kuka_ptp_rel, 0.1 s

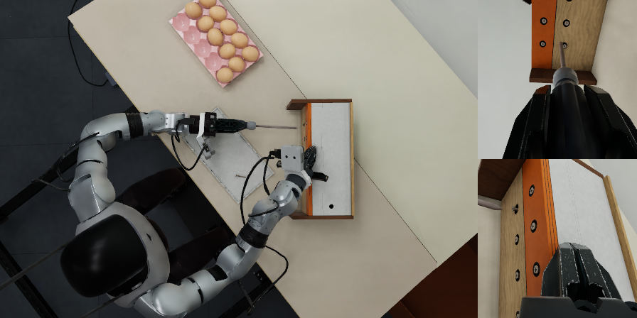R joints -64 -16 19 30 -14 32 27, 475 -53 130, 79 34 -50, 60 -57 56, 0. L joints -26 52 -36 11 37 -16 15, 362 100 78, 80 -60 -6, -10 -4 -99, 26. Camera 288 -3 1221, 2 3 -100, 83 -56 0

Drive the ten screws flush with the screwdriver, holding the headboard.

R: PTP_REL {A1 -0.07, A2 0.01, A3 0.00, A4 0.12, A5 0.02, A6 0.01, A7 0.06}
L: PTP_REL {A1 0.07, A2 -0.51, A3 0.15, A4 0.84, A5 -1.78, A6 -0.89, A7 -0.38}
L: GRIP(0.0)
